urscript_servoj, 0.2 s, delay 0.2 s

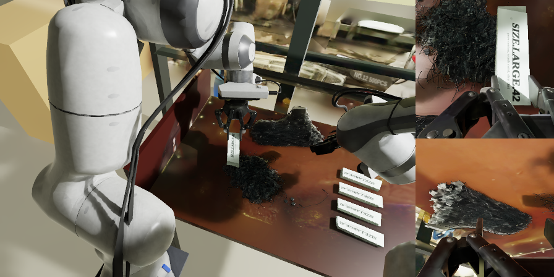R joints 101 -27 -95 -156 8 182 -62, 485 -114 126, 35 44 -83, -79 61 -1, 73. L joints -6 21 -1 -119 -14 111 -18, 447 150 90, -48 -16 -86, -32 95 0, 38. Camera -119 12 731, 61 25 -75, 37 -93 -1
servoj([1.7592, -0.4643, -1.6635, -2.7261, 0.1482, 3.1838, -1.0888]) # right
rq_move(43) # right
servoj([-0.0963, 0.3647, -0.0186, -2.0684, -0.2368, 1.9449, -0.3208]) # left
rq_move(146) # left

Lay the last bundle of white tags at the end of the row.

servoj([1.7561, -0.4603, -1.6584, -2.7277, 0.1479, 3.1743, -1.0865]) # right
rq_move(46) # right
servoj([-0.1136, 0.4725, -0.0340, -1.9001, -0.3424, 1.9039, -0.4916]) # left
rq_move(254) # left
